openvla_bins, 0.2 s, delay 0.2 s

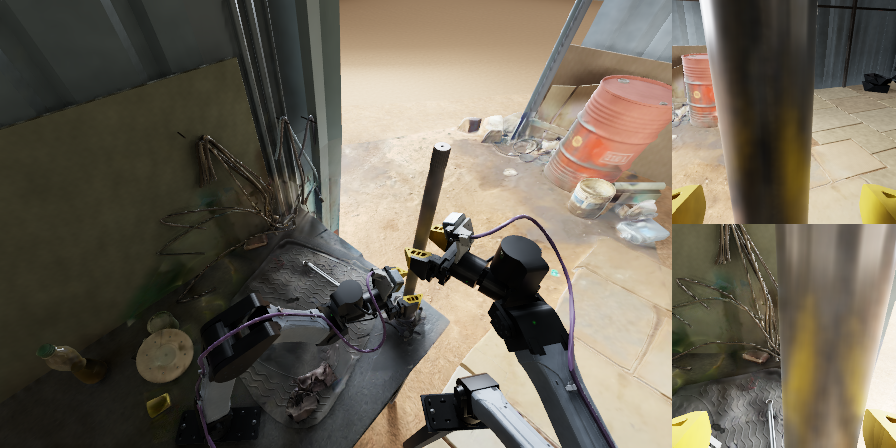R 174 37 603, -71 -44 54, 69 -54 47, 63. L 193 157 738, 93 -33 17, 35 67 -66, 63. Camera 871, -3 -67 -74

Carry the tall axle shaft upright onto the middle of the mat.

129 125 120 136 128 128 0 125 120 117 133 135 121 0
